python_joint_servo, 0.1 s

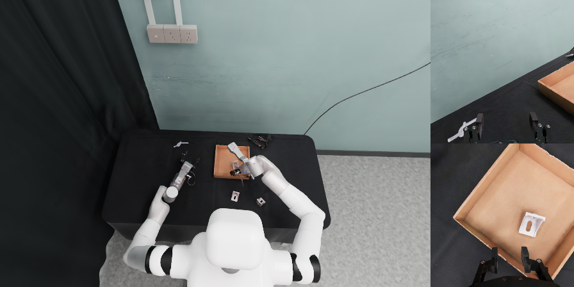R joints 56 24 -61 -85 84 67 -30, 515 -37 81, 36 30 -88, 61 -79 -3, 35. L joints -11 34 26 -81 -16 -6 0, 583 209 90, 94 -33 -11, -34 -89 -30, 70. Camera -115 44 1337, 54 2 -84, 5 -100 0
right.servo_j([0.978, 0.421, -1.062, -1.487, 1.462, 1.174, -0.525])
right.gripper.move(0.035)
left.servo_j([-0.190, 0.593, 0.459, -1.419, -0.277, -0.113, 0.000])
left.gripper.move(0.070)

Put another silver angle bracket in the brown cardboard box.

right.servo_j([1.287, 0.479, -1.428, -1.490, 1.573, 1.192, -0.309])
right.gripper.move(0.034)
